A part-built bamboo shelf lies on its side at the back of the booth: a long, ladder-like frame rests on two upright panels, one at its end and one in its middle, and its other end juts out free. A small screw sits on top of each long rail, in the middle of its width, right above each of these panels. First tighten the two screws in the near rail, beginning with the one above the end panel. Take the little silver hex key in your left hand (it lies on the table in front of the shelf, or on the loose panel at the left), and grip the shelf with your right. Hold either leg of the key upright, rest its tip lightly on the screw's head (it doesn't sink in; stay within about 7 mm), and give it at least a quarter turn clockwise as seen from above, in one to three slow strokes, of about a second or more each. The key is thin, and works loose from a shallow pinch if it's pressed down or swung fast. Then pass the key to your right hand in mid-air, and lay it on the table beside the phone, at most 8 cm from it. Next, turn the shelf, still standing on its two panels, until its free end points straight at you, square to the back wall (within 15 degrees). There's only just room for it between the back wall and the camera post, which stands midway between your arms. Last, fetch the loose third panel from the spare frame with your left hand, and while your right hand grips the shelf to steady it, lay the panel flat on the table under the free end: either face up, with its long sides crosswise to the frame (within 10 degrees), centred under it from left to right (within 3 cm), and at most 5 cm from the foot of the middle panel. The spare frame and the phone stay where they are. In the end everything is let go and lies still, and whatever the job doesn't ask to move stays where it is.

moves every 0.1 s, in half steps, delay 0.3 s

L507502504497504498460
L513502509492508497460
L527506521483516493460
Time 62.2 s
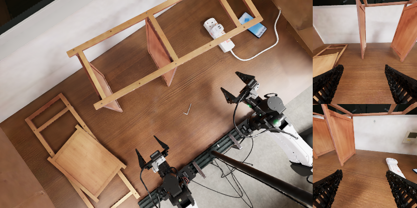C583 R587696298429509570570497571093 L493699231442515580581503558094

L540502530476522489475
L548494537473528489487
L549490538472528491500
L548492540471528493500
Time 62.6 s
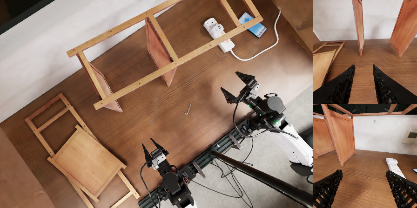C583 R587696298429509570570497571093 L496703232447524581584504554037

L550492541470530494500
L549492542470528494500
L550494543470528494500
L550494543469528496500
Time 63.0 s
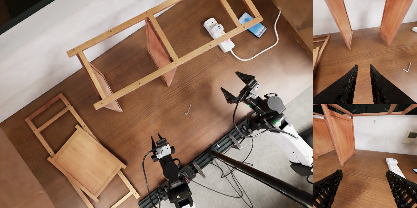C583 R587696298429509570570497571093 L505706238464544582593505537030

L549494545469528496500
L550492548469528499500
L551492549469528499500
L553494550469528499500
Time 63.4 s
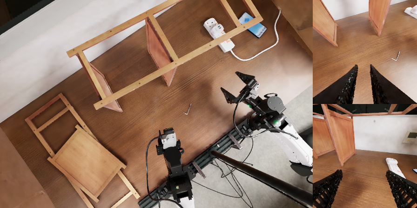C583 R587696298429509570570497571093 L514709244480563575598506520030

L554494553469526499500
L556496552468526500500
L557496555468526500500
L557502555468526500500
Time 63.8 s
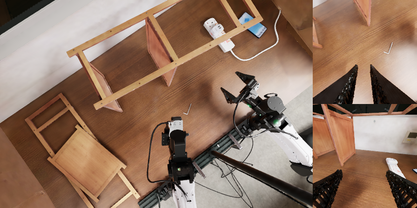C583 R587696298429509570570497571093 L523712250492581559600507503030

L557506555468526500500
L560510555468524500500
L563514554466524501500
L562522551464522500500
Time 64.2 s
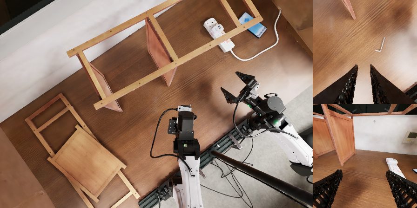C583 R587696298429509570570497571093 L532715256499592538599506488030

L558528546466520501500
L542520535479514498500
L533522529487510498500
L527522521489506498500
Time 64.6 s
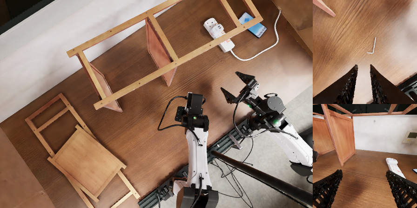C583 R587696298429509570570497571093 L540719263500599515597504475030

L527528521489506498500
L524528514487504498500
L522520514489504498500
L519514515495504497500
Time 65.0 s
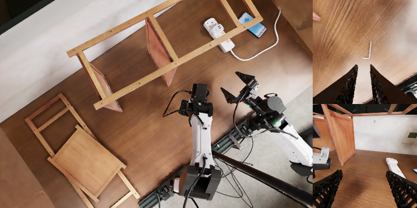C583 R587696298429509570570497571093 L545724267499600505595503470030

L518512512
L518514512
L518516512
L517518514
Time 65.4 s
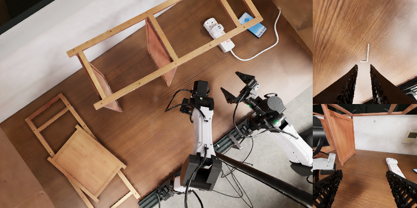C583 R587696298429509570570497571094 L546728267498600499595501468030

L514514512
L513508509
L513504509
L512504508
